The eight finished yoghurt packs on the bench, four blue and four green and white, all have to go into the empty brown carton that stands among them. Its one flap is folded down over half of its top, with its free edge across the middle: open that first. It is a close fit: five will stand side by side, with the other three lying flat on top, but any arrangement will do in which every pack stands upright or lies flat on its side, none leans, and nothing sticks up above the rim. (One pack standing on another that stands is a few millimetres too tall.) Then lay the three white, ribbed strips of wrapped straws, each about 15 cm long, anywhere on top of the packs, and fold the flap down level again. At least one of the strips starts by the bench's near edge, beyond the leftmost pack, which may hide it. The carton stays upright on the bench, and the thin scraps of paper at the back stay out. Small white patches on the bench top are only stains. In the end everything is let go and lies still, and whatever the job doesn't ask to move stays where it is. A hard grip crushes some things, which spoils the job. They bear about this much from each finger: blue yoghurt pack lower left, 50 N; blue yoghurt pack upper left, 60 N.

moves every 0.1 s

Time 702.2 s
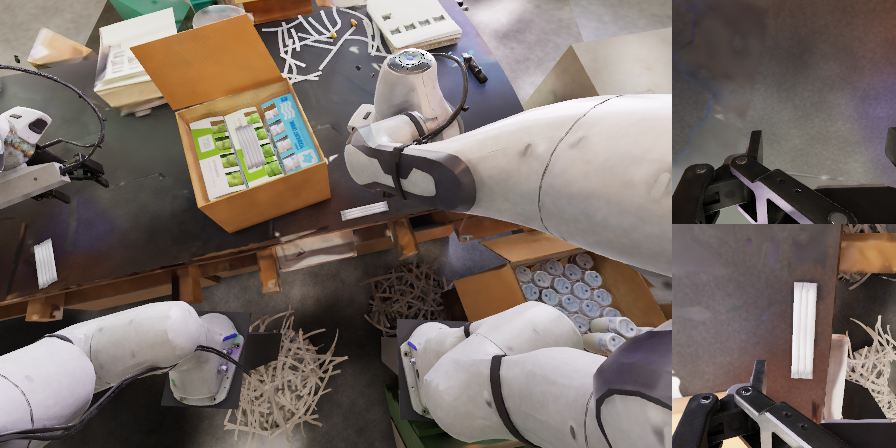C569 R526666344499600499523499403088e563542247 L345654332499600499410499457088e403543238

L454504477
L452505478500501501500
L451507478
L449508479
L448508479
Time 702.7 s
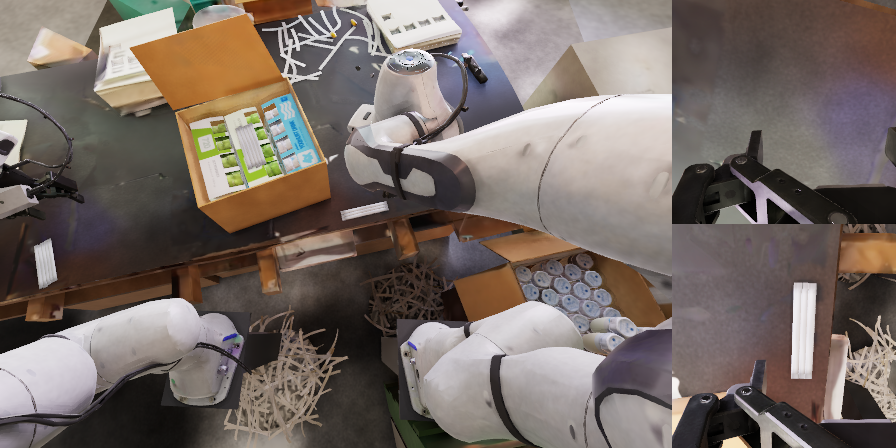C569 R526666344500600499523499403088e563542247 L332656324500600501410500456088e402543238

L446507480
L445507480498502501500
L444507480
L444507480
L446507481
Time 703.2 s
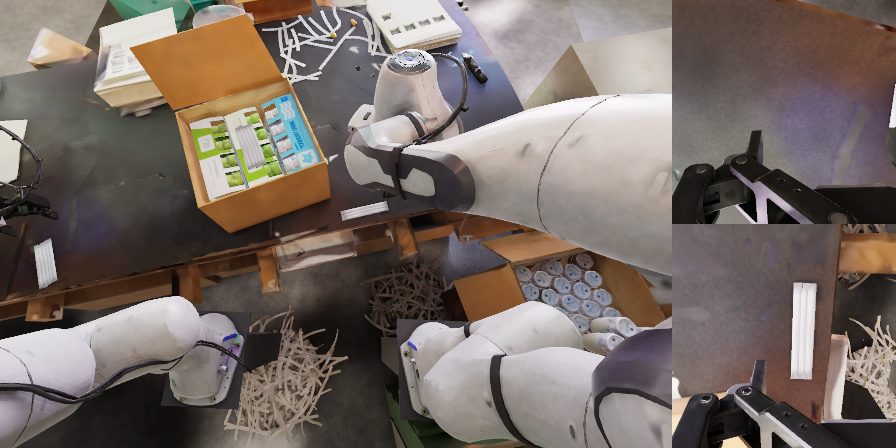C569 R526666344500600499523499403088e563542247 L314659314498600500410499456088e398543243

L447507482499501499500
L446507482
L446507482499500500500
L445508482
L445508482
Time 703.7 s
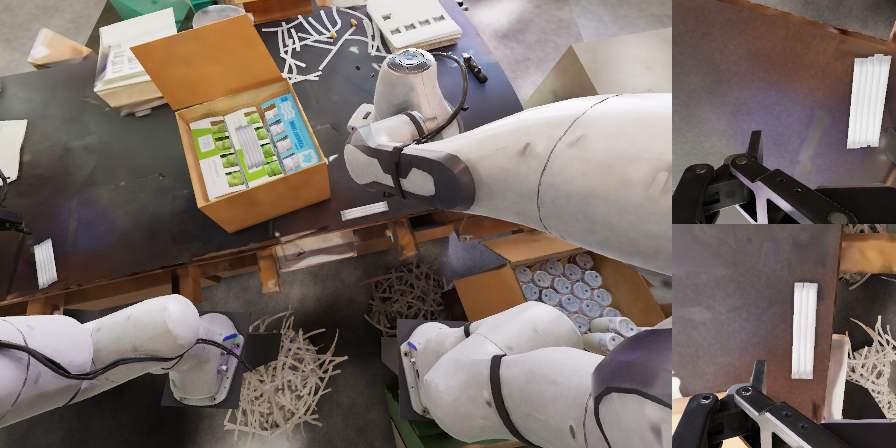C569 R526666345500600499523499403088e563542247 L300661306499600500411499455088e393544251

L446508482
L457506488
L461506489
L465505492
L467504492
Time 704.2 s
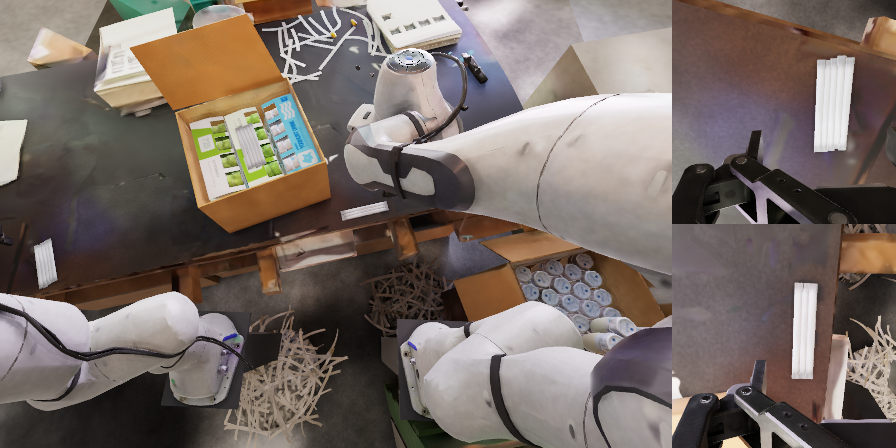C569 R526666345500600499523499403088e563542247 L287664299498600499411498454088e387546260

L469504492
L473503493
L476503495
L479502496500501499500
L481502497
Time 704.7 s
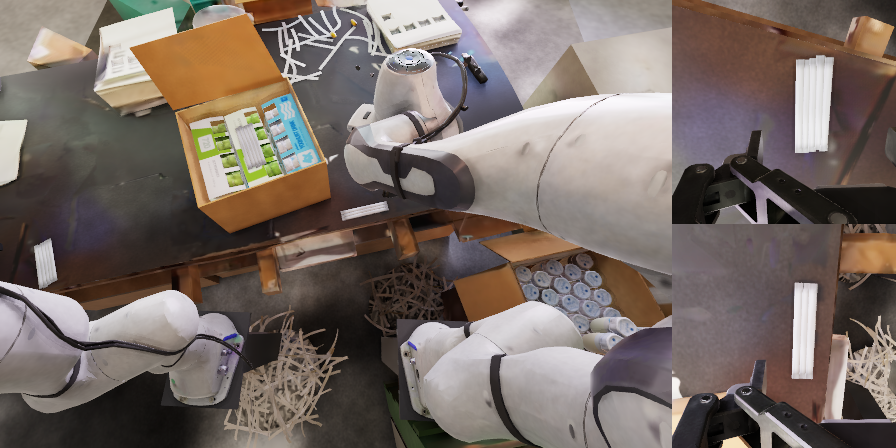C569 R526666345500600499523499403088e563542247 L280665297498600499411497454088e384547264

L484502498
L485502498
L485502498
L486502498500502498500
L487501499500502498500
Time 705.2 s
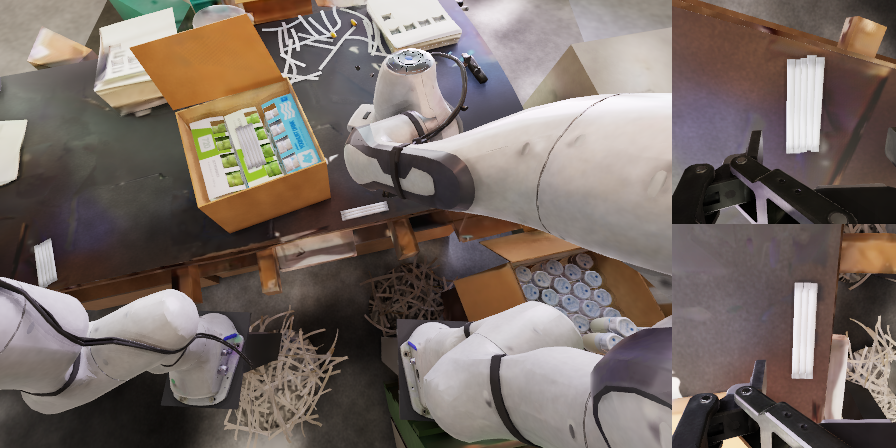C569 R526666345500600499523499403088e563542247 L278665295497600499412497453088e383548265

L489501500500502498500
L491501501500503498500
L492501501500503498500
L493501501500503498500
L493501501
